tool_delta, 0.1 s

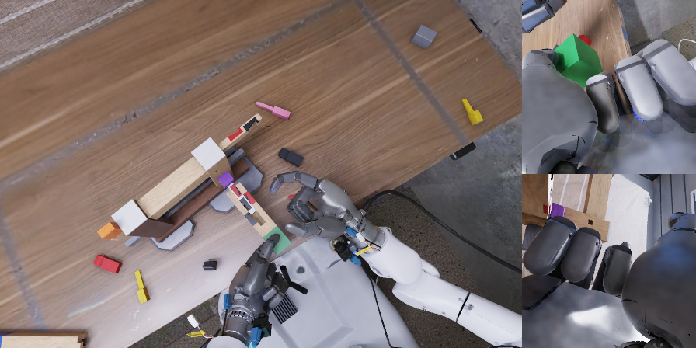R 34 560 59, -83 -50 -24, 38 -19 -90, 56, tips -27 -131 240, -26 -194 239, -4 -138 138, 19 -142 130, 32 -145 124. L 30 676 11, 66 4 75, 2 100 -7, 38, tips -50 144 230, -49 191 231, -18 138 131, 4 142 127, 22 144 123. Camera 768, 0 98 21, 100 0 0

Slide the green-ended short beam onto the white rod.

R500500500500500500502t500500500i500500500 L492498501500500500462t500500500i500500500l500500500
